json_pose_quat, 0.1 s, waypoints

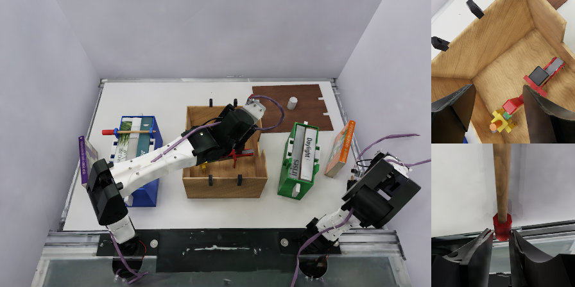R 92 -470 28, -18 4 -98, -29 -96 2, 18. L 313 -42 245, 80 -30 -52, -52 -78 -35, 57. Camera -162 15 944, 51 -1 -86, -1 -100 0
{"right": {"position": [0.092, -0.470, 0.028], "rotation": [0.005, -0.984, 0.149, 0.093], "gripper": 0.018}, "left": {"position": [0.313, -0.042, 0.245], "rotation": [0.015, -0.805, 0.334, -0.491], "gripper": 0.057}}

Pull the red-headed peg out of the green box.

{"right": {"position": [0.093, -0.468, 0.024], "rotation": [0.012, -0.984, 0.154, 0.090], "gripper": 0.000}, "left": {"position": [0.326, -0.008, 0.284], "rotation": [0.015, -0.782, 0.358, -0.510]}}
